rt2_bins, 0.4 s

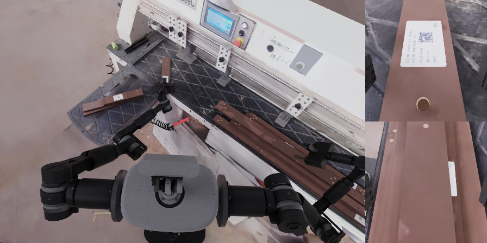R 326 -686 138, 42 55 -72, 80 -60 1, 80. L 826 110 34, 81 3 -58, 3 -100 -1, 80. Camera -112 -35 1287, 45 1 -89, 4 -100 1

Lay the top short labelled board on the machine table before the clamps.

0 128 128 128 128 128 128 0 111 126 156 127 128 129 2
